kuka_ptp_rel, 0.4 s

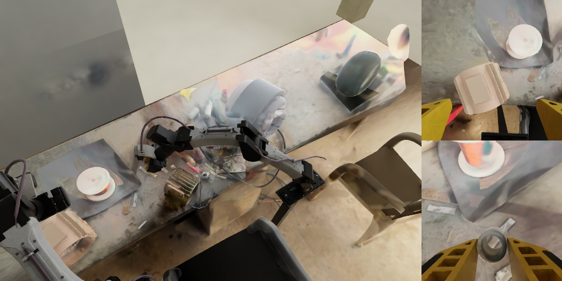R joints 50 148 132 -32 -14 -16, 393 122 80, 23 65 -72, 94 -33 1, 30. L joints 13 76 97 -83 5 11, 273 450 313, 47 2 -88, 2 -100 -1, 94. Camera -194 189 1037, 48 -31 -82, -52 -85 2

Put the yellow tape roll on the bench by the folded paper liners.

R: PTP_REL {A1 1.33, A2 5.80, A3 3.00, A4 0.50, A5 0.91, A6 0.93}
R: GRIP(24.5)
